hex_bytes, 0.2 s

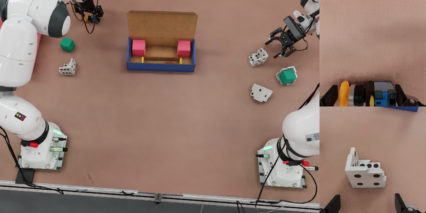R 587 1122 797, -67 71 -24, -35 -1 94, 85. L -360 1154 1021, 1 100 0, 98 -1 -21, 87. Camera 1166, 1 92 39, 100 -2 0

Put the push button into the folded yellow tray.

8018048038008008000C5800800800800800800047
